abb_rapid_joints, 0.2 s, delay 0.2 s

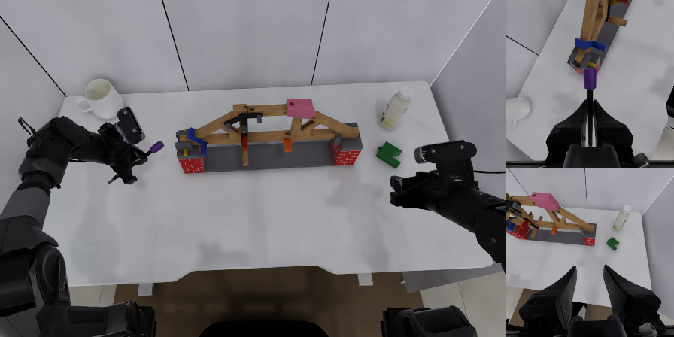R joints 11 52 -49 3 51 -3, 246 -256 278, 64 16 -76, 20 -98 -4, 43. L joints 12 88 -64 -27 57 88, 345 300 180, 32 -31 -90, -86 -49 -14, 8. Camera -5 23 834, 44 2 -90, 1 -100 -2
T_ROB_R: MoveAbsJ [11.4,52.1,-49.4,3.2,50.9,-2.6], vmax, fine, tool0;
T_ROB_R: g_MoveTo 43.3;
T_ROB_L: MoveAbsJ [12.2,88.5,-64.3,-27.3,56.8,88.3], vmax, fine, tool0;
T_ROB_L: g_MoveTo 8.3;

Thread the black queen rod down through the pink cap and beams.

T_ROB_R: MoveAbsJ [14.0,60.7,-65.9,18.7,55.2,-18.4], vmax, fine, tool0;
T_ROB_R: g_MoveTo 42.7;
T_ROB_L: MoveAbsJ [3.2,80.9,-63.0,-43.2,57.2,90.9], vmax, fine, tool0;
T_ROB_L: g_MoveTo 0.0;
